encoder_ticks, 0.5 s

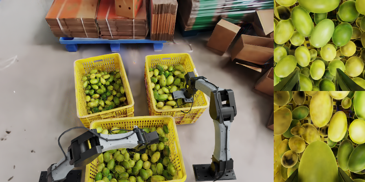R joints 6 136 101 -52 -10 -90, 451 -320 173, 2 18 -98, 99 10 4, 42. L joints -73 130 94 -56 -7 -63, 144 13 187, 11 8 -99, -16 -98 -10, 45. Camera -94 27 1163, 54 -4 -84, -4 -100 2
2120,3599,3199,1455,1929,1029,42,1222,3527,3115,1408,1965,1330,45

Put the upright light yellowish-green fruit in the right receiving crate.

2128,3636,3101,1669,2039,950,38,1214,3591,3067,1531,2041,1274,44
